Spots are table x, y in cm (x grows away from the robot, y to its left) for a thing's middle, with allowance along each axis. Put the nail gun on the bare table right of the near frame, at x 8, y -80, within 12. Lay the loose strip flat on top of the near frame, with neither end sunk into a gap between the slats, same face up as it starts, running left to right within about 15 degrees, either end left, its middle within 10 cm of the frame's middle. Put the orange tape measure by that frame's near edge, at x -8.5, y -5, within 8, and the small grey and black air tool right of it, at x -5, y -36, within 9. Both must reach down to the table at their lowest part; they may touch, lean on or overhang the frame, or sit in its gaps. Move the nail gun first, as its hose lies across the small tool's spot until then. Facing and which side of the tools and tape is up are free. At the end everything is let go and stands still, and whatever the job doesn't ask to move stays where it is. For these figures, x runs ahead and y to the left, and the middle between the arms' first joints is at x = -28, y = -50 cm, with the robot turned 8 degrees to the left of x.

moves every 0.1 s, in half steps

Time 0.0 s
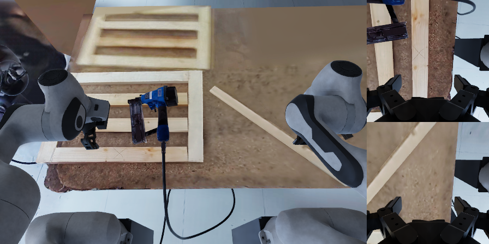C562 R592696339499600497501497400085e591608223 L414697337500600497502497400085e417608221

R505508504500488500500 L514510513500488500500
R507516510502476499500 L526518529502476499500
R516530517503456501500 L550536553503456501500
R524546524503440501500 L572554573502442499500
R527558526502430499500 L586570586499430498500
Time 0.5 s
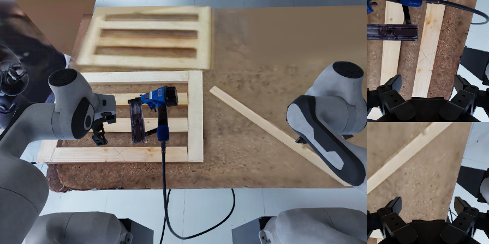C562 R593697341499600499517499401085e592608224 L419698342500600501519501402085e418607224

R528566528502424499500 L588576596496426497500
R526568529499422498500 L588576603494422497500
R524566528499420498500 L587574606494422497500
R525564530499420498500 L588574608493422495500
R525562530498420496500 L590574607495422494500
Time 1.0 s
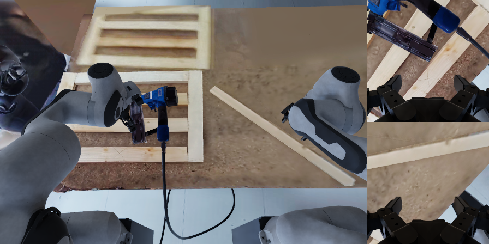C562 R598708347498600501565502424085e598604233 L437711359498600503565503424085e422601249

R526562529498422496500 L590572607495420494500
R526562529498422496500 L587572606495422496500
R527562531498420496495 L584572605495422498500
R527560531498420496495 L583574608495422498500
R528560533498420496500 L585574607496422497500
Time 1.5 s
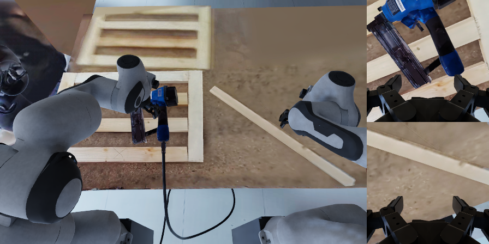C562 R603718351498600501593502464080e601602244 L453722376500600502594501465085e422603274

R529558534498422496500 L586576609496424497500
R530558536497422495500 L580570598496432497500
R533558537499420494500 L575564587497440499500
R533558537499420494500 L549548563497460499500
R533558537499420494500 L526532541498478501500
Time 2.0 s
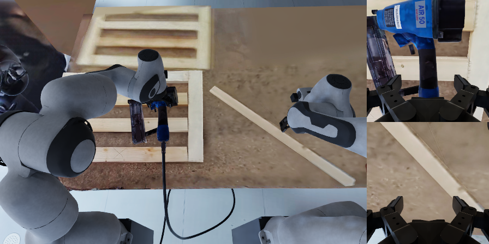C562 R607727356498600501599502512080e601601256 L466732390502600501600498503085e423611294

R533558537497422495500 L505518522499490503500
R531560538497422495500 L496508513500494504500
R529560539496422497500 L495504507
R528560540497422499500 L496506505
R524556537497430499500 L499506503
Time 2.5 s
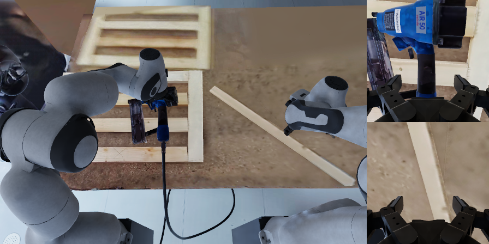C562 R612736361499600501581501558080e599601269 L466732392501600501600499506085e423612297

R522552534498438496500 L500506500
R515538524498460496500 L500506500
R508524516498478496500 L500506500
R503514510499490498500
R500506509
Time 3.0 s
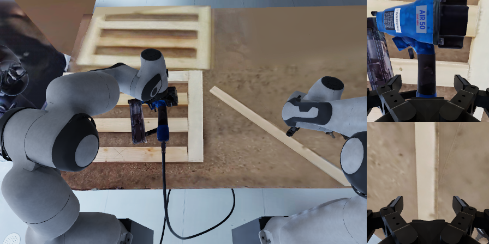C562 R615741364500600500568500574080e596603277 L466733392500600501600500506085e423612297

R499504507
R500506504
R500506504
R501506502
R501506502
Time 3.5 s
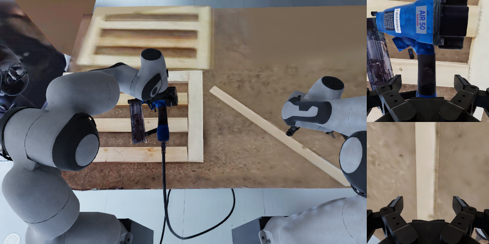C562 R615741365500600500566500575080e595603278 L466734392500600501600500506085e423613298

R501504502
hold
hold
hold
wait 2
R499518503 L498520505
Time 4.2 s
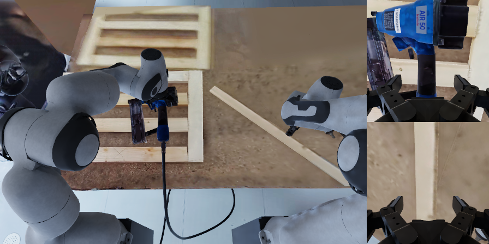C562 R615742365500600500566500575080e595603280 L466734392500600501600500506085e423613298

R499538507 L498542510500498500500
R500564509 L499570512
R501584506 L501592515
R500596504 L506604515
R502598504 L506608512
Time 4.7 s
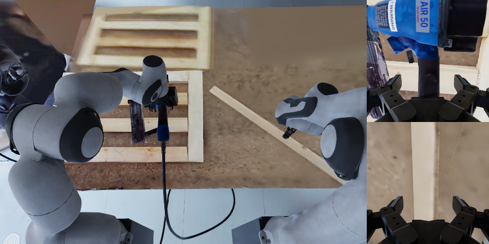C562 R614752366499600501567500574080e590607289 L465745392499600499600501507085e424617304

R502584504 L506594512
R505568504 L506578512
R505550504 L507558514
R501538506 L506544515
R499522503 L505526513
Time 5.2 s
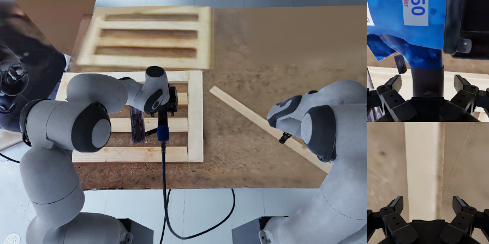C562 R615764366501600500566500575080e586612300 L465758392499600498600501507085e425623311

R496510497 L503514510
R494502492 L501506506
R493498490 L502504504
R493498490 L500502500
R493498490 L498504496
R493498490 L498504496
R493498490 L498504496
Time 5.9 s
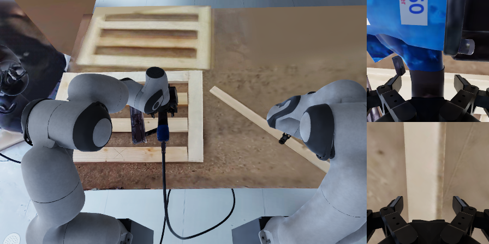C562 R615765365501600500566500575080e587613301 L466759392499600499600501507085e425623311

R493498490 L498504496
R495496491 L498504496
R495492496 L498502496
R496490497 L498500496
R496490500 L498496496
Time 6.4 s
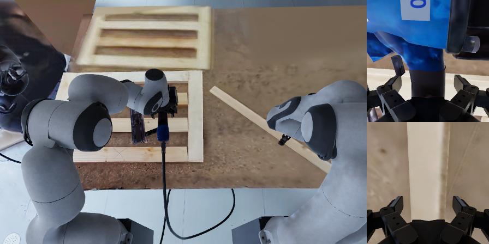C562 R615765364501600500567500575080e587613301 L466760391500600500600500507085e425623311

R497492499 L497494499
R497496499 L497494499
L497494499
L499494498
L499496498
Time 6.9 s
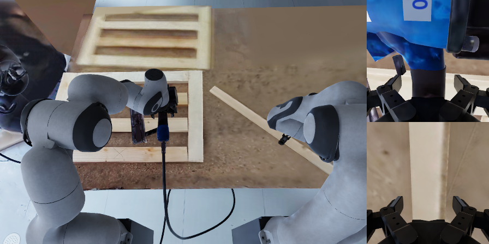C562 R614764364500600501567500575080e588612300 L465760392500600501600500507085e425623311

hold
hold
hold
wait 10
L500502500497498499460
L500502500497498499460
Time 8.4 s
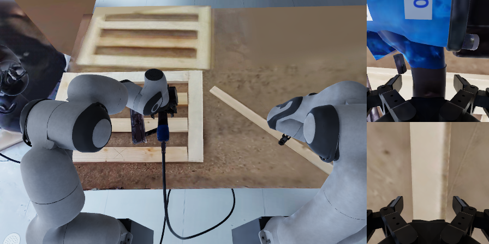C562 R614764364500600500567500575080e588612300 L465759391500600501600500507076e425623311

L501500502499498498460
L502500504499498498460
L502500504499500498460
L502500504499500498460
L504494507502500499471
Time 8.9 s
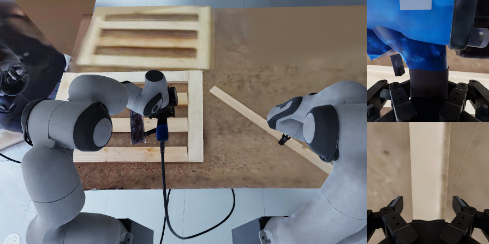C562 R614765364500600500567500575080e588612300 L465761390500600499600500508014e425623311

L505484513504500498485
L504484512504500498486
L504484512504500498486
L504484512
L504484512
L504484512
L504484512
L504470512
L504456512
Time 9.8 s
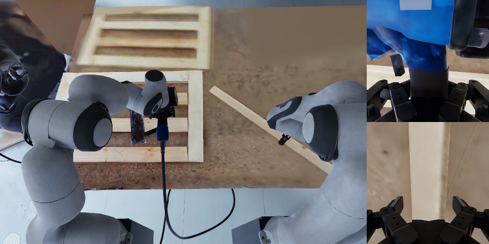C562 R614765364500600500566500575080e587612300 L465761390500600499600500508014e425623311

L506432511
L505408509
L532394492
L558390477
L590408455
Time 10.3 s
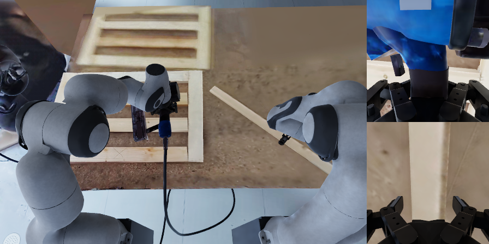C562 R614765364500600500566500575080e587612300 L470751390502600500600498509014e426619306

L613432439
L627454427
L629466419
L614472425
L595472435
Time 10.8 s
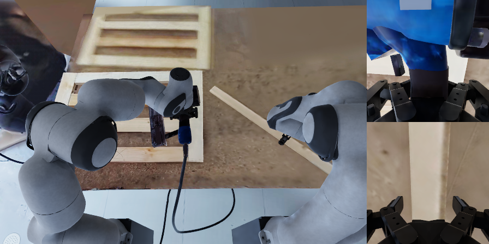C562 R614765364500600500566500575080e587612300 L494745378502600500600498506014e433617302

L554472461
L519474481
L495474498500496504490
L485474506500496504490
L485474506500496504490
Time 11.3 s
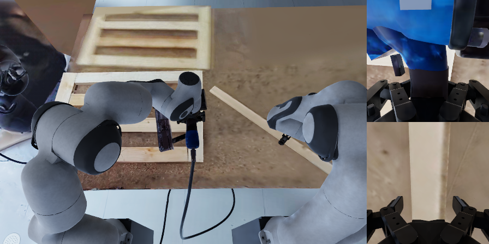C562 R614765364500600500566500575080e587612300 L500745374502600500600498507014e435617300

L488474504
L494474501
L497480499
L501488497
L503496496
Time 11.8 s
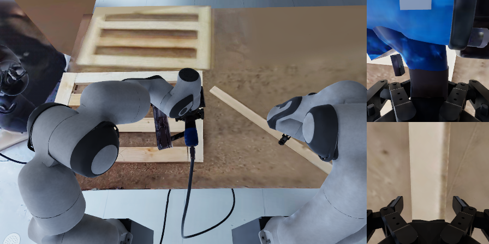C562 R614765364500600500566500575080e587612300 L498741375501600500600499508014e435615299

L503504494
L503508494
L503508496
L501508497
L501508497
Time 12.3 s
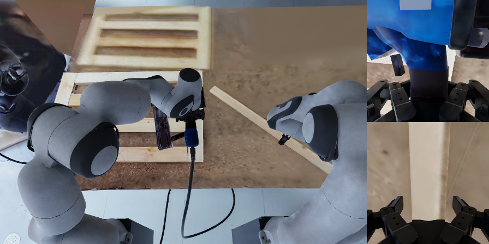C562 R614765364500600500566500575080e587612300 L499741375500600500600500508014e435615298

L500508500
L501506502
L502504504
L502502504
L502502504
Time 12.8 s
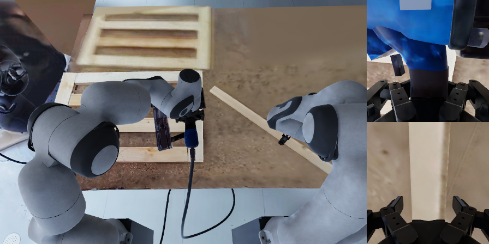C562 R614765364500600500566500575080e587612300 L499742374500600499600500508014e435615299

L503500505
L503500505
R500500500500500500460 L502500504
R500500500500500500460
R500500500500500500460
R500500500500500500460
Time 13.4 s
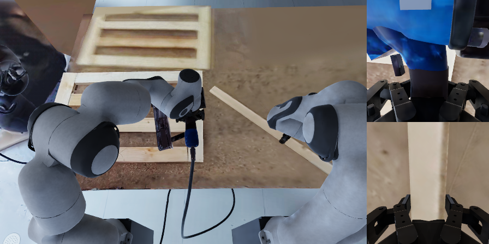C562 R614765364500600500566500575053e588612300 L499742375501600500600499508014e435616299

R500500500500500500460
R500500500500500500460
R500500500500500500460
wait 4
R500486500 L518500495500504500490
R500472500 L536500486500508500490
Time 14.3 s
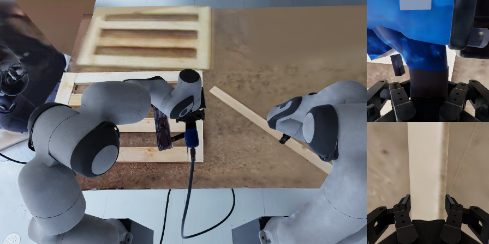C562 R614765364501600500566500575053e588612299 L499742374501600500600499508014e435616299

R500448500 L569502473500514500490
R497426499 L598502463500518500490
R495396503 L619504456500522500490
R492372502505502504490 L627504454501524502490
R510368528505502506490 L628504456499524503490
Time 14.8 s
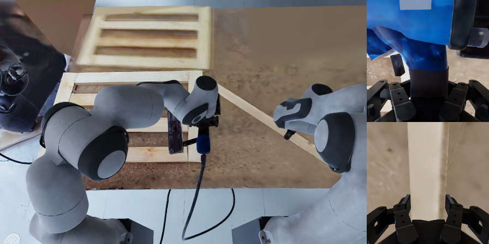C562 R616752365503600497566500575053e590607291 L516742366502600501600498496014e441618299

R528374553506502508490 L623504458499524503490
R560410593505500506490 L617504461497522504490
R589446627 L614504463498522505490
R608478651 L612506464498522505490
R617504664 L614506463500522504490
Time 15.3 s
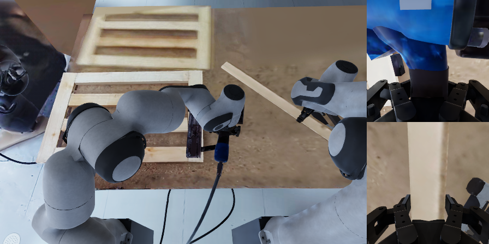C562 R626735377499600501568500573053e594605286 L536743358502600500599498483014e449623300

R616522670 L617506461500522504490
R608530672497494499490 L619506460498524505490
R587530653498494501490 L621506459498524505490
R570524635499494503490 L621506459497524504490
R539518597501494506490 L622508461499524503490
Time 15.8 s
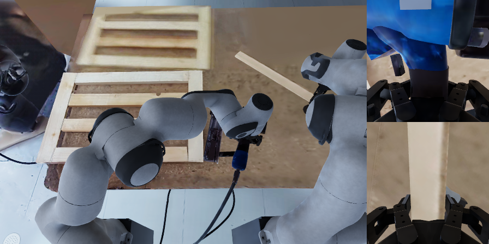C562 R648737403503600498568499573053e595619310 L560743348502600501595498469014e461632300

R515512564502494508490 L620508462499526503490
R496506540505494509490 L620510462497526504490
R487504527505494509490 L622510461498528505490
R485502524505494509490 L611524467498526505490
R486502521505494509490 L603538473499526503490
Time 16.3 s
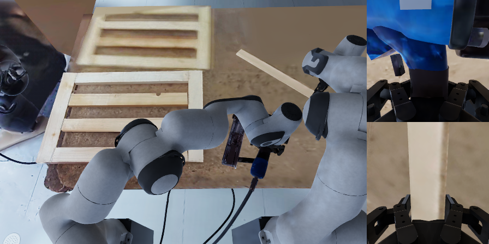C562 R649737407503600498568500573053e596623314 L579744340502600500591499459014e472642299

R491502518505496506490 L572566487499520503490
R498504513 L541588501499516503490
R502506508 L514590510500510504490
R504506503 L502582517500508504490
R504504503 L502562517502508504490
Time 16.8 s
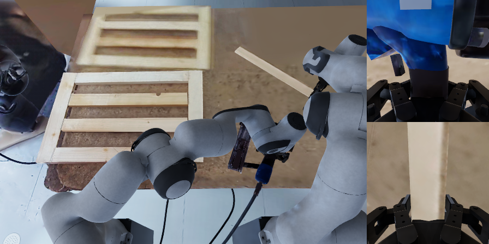C562 R648738409500600500567501575053e596624315 L587757337501600499589498455014e480656299

L506544512504510503490
L508532507503510501490
L510528502503510501490
L507520501503510501490
L504516500503510501490
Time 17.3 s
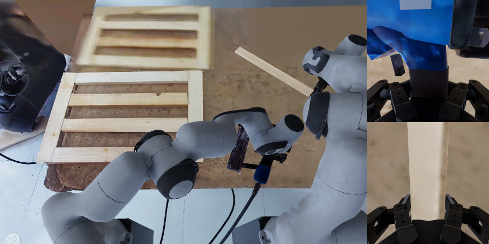C562 R649738409500600500567500575053e596624315 L587762338501600499589498455014e481660299

L503512501503510501490
L503510501503510501490
L503508501504510503490
L501510502504510503490
L503508501504508503490
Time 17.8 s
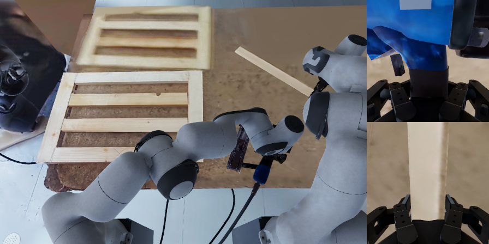C562 R649738410500600500567500575053e596624315 L587763338501600500588499453014e481660299

L502506499
L502504499
hold
hold
L497498504
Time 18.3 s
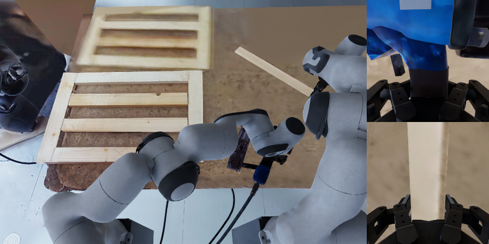C562 R649738410500600500567500575053e596624315 L588764338501600501587500451014e482661298

L496498502
hold
hold
L496500497
hold
hold
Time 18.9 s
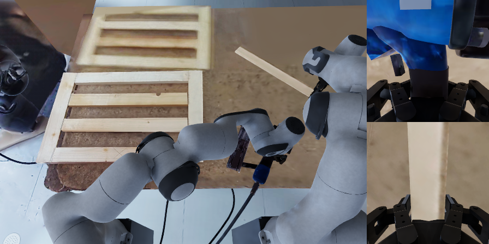C562 R649738409500600500567500575053e596624315 L588764338500600501587500451014e482661298

hold
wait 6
L499498498497500499540
L499498498497500499540
L499498498497500499540
L499500498497500499540
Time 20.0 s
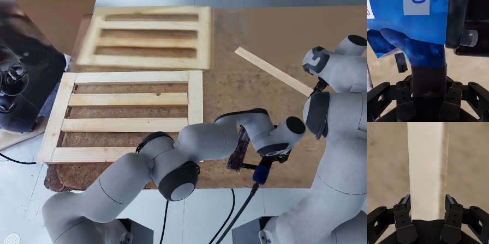C562 R649738409500600500567500575053e596624315 L588763338500600501587500451042e482661298

L497504499498500501540
L495508498498500501537
L485532492497500504525
L485552492496500502513
L486556490
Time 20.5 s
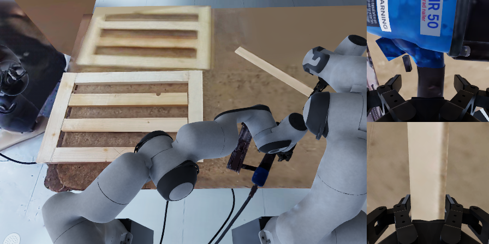C562 R648738409500600500567500574053e596624315 L588759339500600501587500451085e481659298

L491546491
L500526496
L506506499
L505492502
L504486503
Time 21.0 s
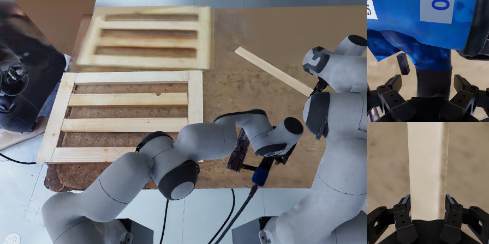C562 R648738409500600500567500574053e596624315 L587765338501600499587499451085e482662299

L501486502
L501488502
L498468501
L497448499
L494412497
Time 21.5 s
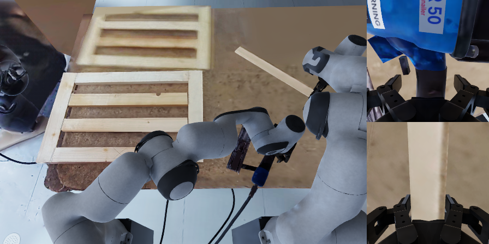C562 R648738409500600500567500574053e596624315 L589762339502600501587498451085e481660299

L490382494
R474494498500494500490 L480362488496500505500
R450488495500490500490 L471352484496500505500
R416480490500482500490 L426370480496500505500
R392472484499478498490 L386390476494500505500
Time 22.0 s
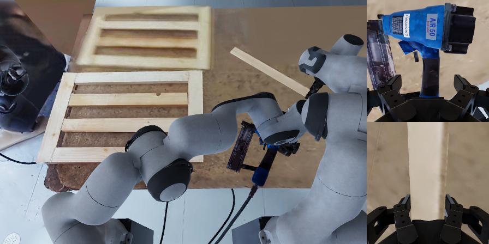C562 R642737410499600500564500577053e594622313 L587735340502600503587499451085e476645296

R376466479499474498490 L338424474494500505500
R370464475499472498490 L305446473493500504500
R367464475500472500490 L290458470
R366464473500472500490 L284464466
R364464472499470498490 L285462464
